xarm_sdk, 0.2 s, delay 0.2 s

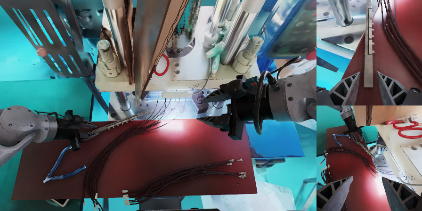R 283 -103 272, 23 68 -69, 95 -32 0, 44. L 325 234 15, 21 -59 -78, -94 -35 1, 27. Camera 96 10 692, 43 -1 -90, -3 -100 0
right.set_servo_cartesian([283.1, -102.6, 272.1, 179.8, -46.1, 71.4])
right.set_gripper_position(456)
left.set_servo_cartesian([325.3, 233.7, 15.3, 179.2, -38.6, -68.8])
left.set_gripper_position(277)

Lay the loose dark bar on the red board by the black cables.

right.set_gripper_position(459)
left.set_servo_cartesian([344.9, 177.2, 22.8, 179.9, -39.0, -69.7])
left.set_gripper_position(293)
